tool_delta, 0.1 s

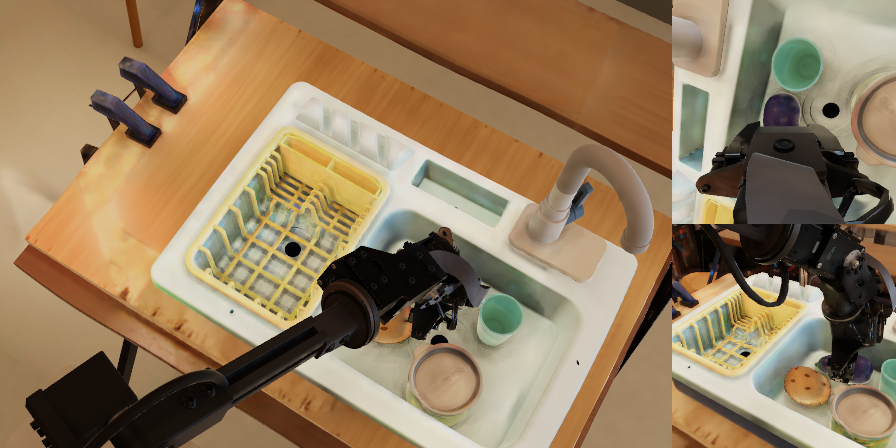R 94 739 269, 22 94 27, -26 32 -91, 44. Camera 790, 0 91 41, 100 0 0

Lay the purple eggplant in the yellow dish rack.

R495497521501499496501
